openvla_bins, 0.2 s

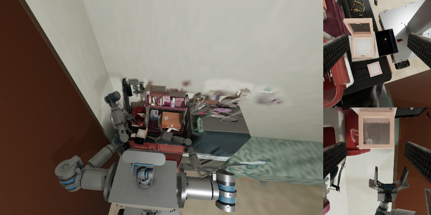R -107 232 1230, -92 -16 35, -35 72 -60, 86. L -232 190 1172, 46 70 55, -35 71 -61, 87. Camera 1204, 3 -64 -77

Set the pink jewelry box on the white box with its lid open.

done
